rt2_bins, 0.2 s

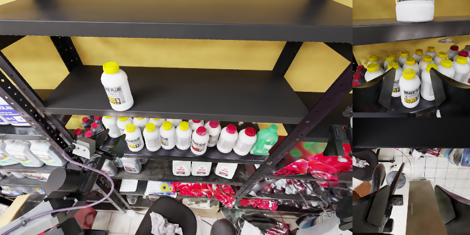R 275 -563 195, 46 1 -89, 1 -100 -1, 87. L 289 252 235, 90 -25 35, -26 -96 -1, 67. Camera -49 9 703, 68 3 -74, 5 -100 0

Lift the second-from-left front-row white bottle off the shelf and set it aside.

0 128 128 128 128 128 128 0 136 128 111 126 126 132 61
